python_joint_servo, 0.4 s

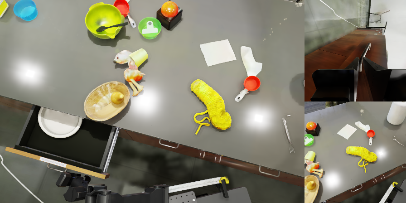R joints 76 132 45 60 25 -81, 184 440 -99, 60 69 -41, 22 34 91, 7. Camera 144 11 1011, 27 -6 -96, -22 -98 0
arm.servo_j([1.330, 2.303, 0.793, 1.047, 0.431, -1.420])
arm.gripper.move(0.007)

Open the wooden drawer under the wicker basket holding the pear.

arm.servo_j([1.416, 2.300, 0.810, 1.012, 0.432, -1.381])
arm.gripper.move(0.026)
